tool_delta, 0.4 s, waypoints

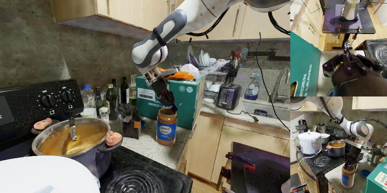R 149 257 591, 55 76 -35, -53 -1 -85, 10. Camera 451, 1 31 95, 100 -2 0

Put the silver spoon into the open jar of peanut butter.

R500500500500500500527
